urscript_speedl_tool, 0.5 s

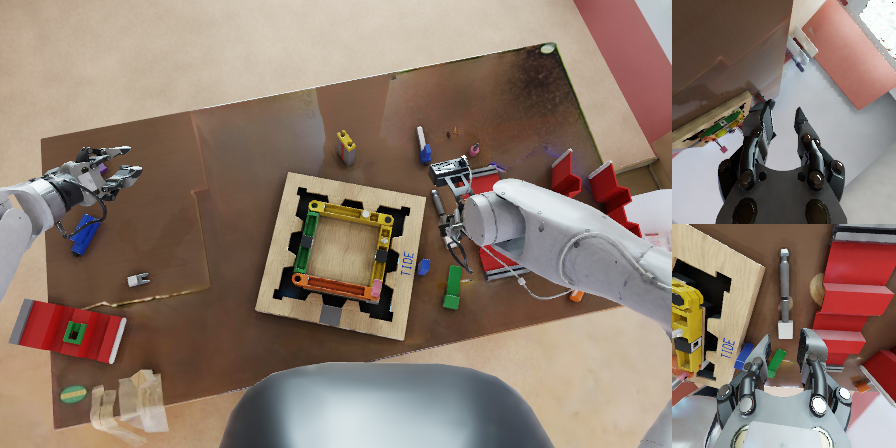R 238 942 268, -6 98 20, 97 1 26, 37. L -381 833 368, 55 50 66, -26 -65 71, 26. Camera 1005, 0 96 28, 100 0 0

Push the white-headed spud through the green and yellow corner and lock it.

speedl(in_tool([0.056, -0.001, -0.001, 0.01, -0.37, -0.02]), a=5) # right
rq_move(174) # right
speedl(in_tool([0.000, 0.000, 0.000, 0.00, 0.00, 0.00]), a=5) # left
rq_move(200) # left
